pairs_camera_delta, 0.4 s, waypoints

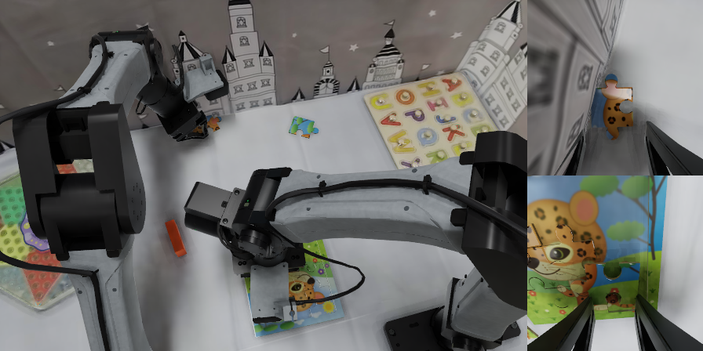R 7 139 665, 2 42 91, -99 10 -3, 38. L -129 -101 782, 33 26 91, 50 77 -40, 55. Camera 684, 0 -44 -90

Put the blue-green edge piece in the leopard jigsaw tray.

R: position x=-3 y=+6 z=-5 rotation rx=-1.1 ry=-1.2 rz=-1.8 grip=-12 | L: grip=+1
